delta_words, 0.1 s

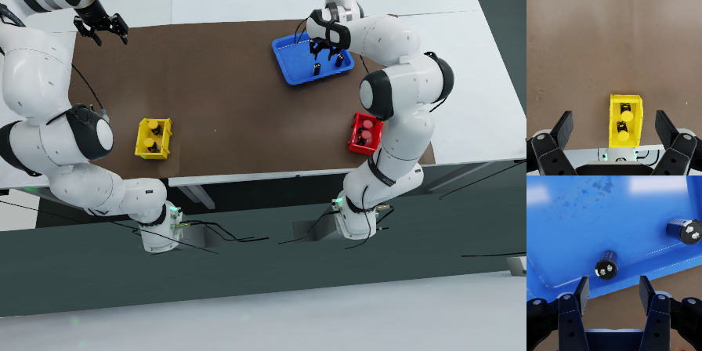R 251 1031 861, -2 100 -1, 100 2 -3, 56. L -513 797 726, 4 100 -4, 100 -4 2, 87. Camera 1138, 0 95 30, 100 0 0

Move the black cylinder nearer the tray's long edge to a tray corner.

R right 5 down 22 away 1 tipaway 1 ccw 1 tipright 1 open 1
